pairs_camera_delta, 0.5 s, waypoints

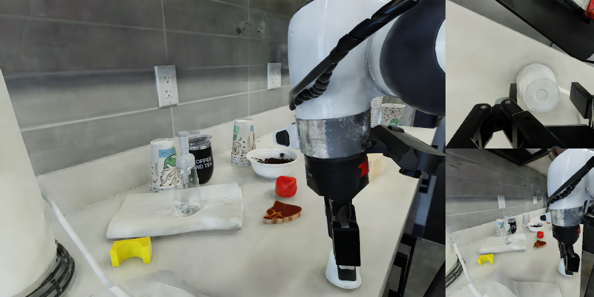R 177 160 373, 19 95 25, -29 29 -91, 63. Camera 314, -4 -95 -31

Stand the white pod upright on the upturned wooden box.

position x=+2 y=+1 z=+4 rotation rx=+0.8 ry=-0.6 rz=+0.3 grip=-63
